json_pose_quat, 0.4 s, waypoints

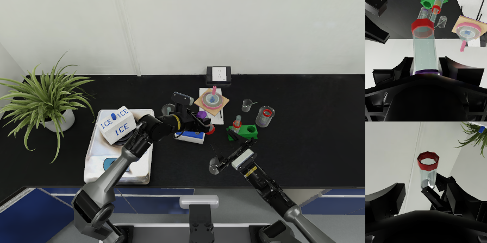R 268 -109 335, 78 61 14, -57 78 -25, 62. L 328 -36 377, 51 -67 -53, 62 72 -31, 39. Camera -117 17 998, 57 1 -82, 0 -100 -2
{"right": {"position": [0.268, -0.109, 0.335], "rotation": [0.740, -0.292, 0.587, 0.152], "gripper": 0.062}, "left": {"position": [0.328, -0.036, 0.377], "rotation": [0.385, 0.232, 0.844, -0.292], "gripper": 0.039}}

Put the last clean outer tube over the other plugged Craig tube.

{"right": {"position": [0.268, -0.109, 0.336]}, "left": {"position": [0.329, -0.039, 0.384], "rotation": [0.393, 0.229, 0.838, -0.303], "gripper": 0.000}}
